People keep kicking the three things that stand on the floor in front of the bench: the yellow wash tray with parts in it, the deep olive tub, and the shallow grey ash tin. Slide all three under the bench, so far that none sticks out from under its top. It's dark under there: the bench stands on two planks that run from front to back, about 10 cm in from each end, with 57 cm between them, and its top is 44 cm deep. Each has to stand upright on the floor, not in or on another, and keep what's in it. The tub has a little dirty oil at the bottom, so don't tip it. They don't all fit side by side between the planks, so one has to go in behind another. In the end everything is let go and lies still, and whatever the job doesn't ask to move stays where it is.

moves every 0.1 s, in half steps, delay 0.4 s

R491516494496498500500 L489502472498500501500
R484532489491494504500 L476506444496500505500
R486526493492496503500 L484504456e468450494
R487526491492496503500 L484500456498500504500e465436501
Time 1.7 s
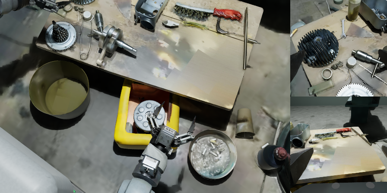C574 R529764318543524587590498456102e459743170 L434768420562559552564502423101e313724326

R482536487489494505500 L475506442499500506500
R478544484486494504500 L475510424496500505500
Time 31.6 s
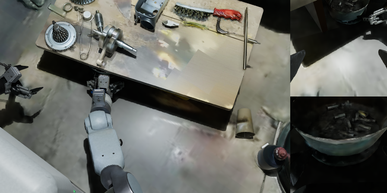C574 R463857375504557582600498497103e486763243 L402821362559566546562501421102e301700323

R476394444479498504500
R484434468489498505500
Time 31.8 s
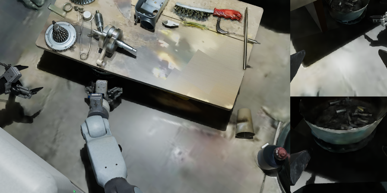C574 R460851366503563577600499497103e491762234 L402821362559566546562501421102e301700323

R488470493e512494497
R498502494e511496502
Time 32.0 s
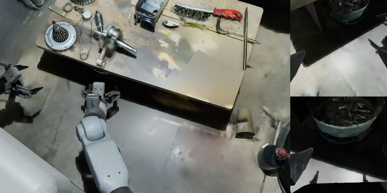C574 R459841360502570571600499497103e495761228 L402821362559566546562501421102e301700323

R500502496
R498502497
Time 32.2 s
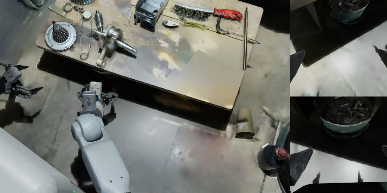C574 R457832357501573568600501498103e497761226 L402821362559566546562501421102e301700323

R497504495
R497504495
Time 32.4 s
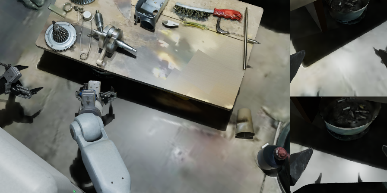C574 R457833356500573568600501498103e498760226 L402821362559566546562501421102e301700323

R498502494
R498502494
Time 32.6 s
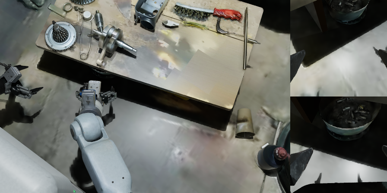C574 R457833356500573568600501498103e498760226 L401821362559566546562501421102e301700323

R498504494
R497504495
R497504495
R497504495
R498504494
R497504495
R498504497
R500502496
R500502496
R498502497
R498502497
R500502496
R500502496
R498502497
R498502497
R498502497
R500502496
R500502496
R498502497
R498502497
R498502497
R498502497
R498502497
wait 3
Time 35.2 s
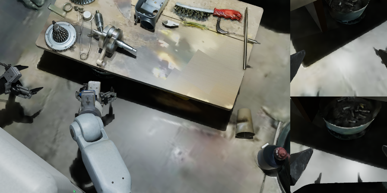C574 R457833356500573568600501498103e498760226 L401821362559566546562501421102e301700323

done
